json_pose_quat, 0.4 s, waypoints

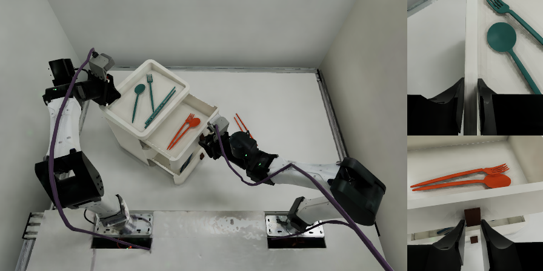R 251 23 181, 65 71 -27, 74 -67 0, 18. L 391 333 266, 70 -49 -52, -56 -83 2, 16. Camera -182 37 964, 50 -1 -87, 0 -100 2
{"right": {"position": [0.251, 0.023, 0.181], "rotation": [0.246, -0.730, -0.322, -0.551], "gripper": 0.018}, "left": {"position": [0.391, 0.333, 0.266], "rotation": [0.152, 0.835, -0.248, 0.467], "gripper": 0.016}}

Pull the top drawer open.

{"right": {"position": [0.252, 0.025, 0.186], "rotation": [0.247, -0.724, -0.322, -0.558], "gripper": 0.034}, "left": {"gripper": 0.000}}
